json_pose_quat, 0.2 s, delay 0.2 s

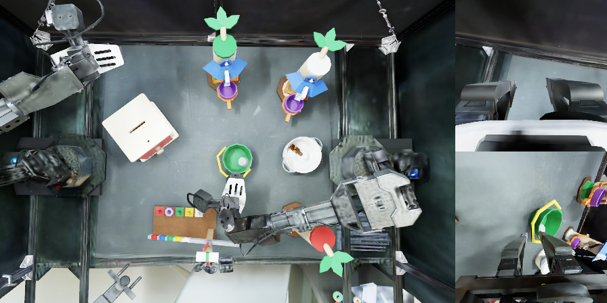R -40 -51 57, 56 -3 -83, 82 -9 56, 25. L 296 306 204, 63 12 -77, 18 -98 -1, 34. Camera 2 -3 852, 6 -3 -100, 0 -100 3
{"right": {"position": [-0.040, -0.051, 0.057], "rotation": [0.209, 0.708, 0.642, 0.207], "gripper": 0.025}, "left": {"position": [0.296, 0.306, 0.204], "rotation": [0.034, -0.937, -0.082, -0.338], "gripper": 0.034}}

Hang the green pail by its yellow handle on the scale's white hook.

{"right": {"position": [-0.042, -0.044, 0.064], "rotation": [0.194, 0.712, 0.637, 0.221], "gripper": 0.024}, "left": {"rotation": [0.035, -0.937, -0.083, -0.338]}}
